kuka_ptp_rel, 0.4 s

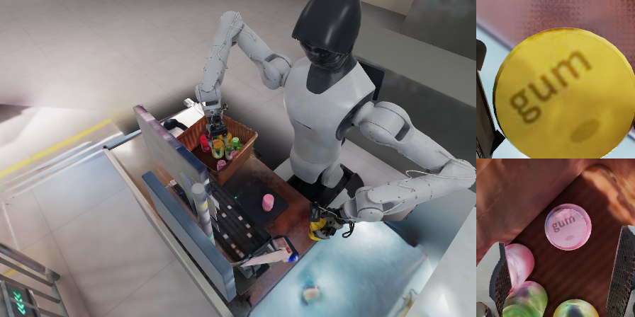R joints -86 28 76 -124 3 -25 24, 342 -259 200, 27 52 -81, 83 -56 -8, 55. L joints 115 -28 -103 -130 33 -27 -57, 288 266 101, 28 -40 -87, -81 -58 1, 71. Camera 838 386 1092, -44 -46 -77, -72 69 -1

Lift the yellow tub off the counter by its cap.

R: GRIP(55.5)
L: PTP_REL {A1 -20.94, A2 -1.38, A3 19.49, A4 2.28, A5 -0.19, A6 0.19, A7 -4.33}
L: GRIP(30.6)
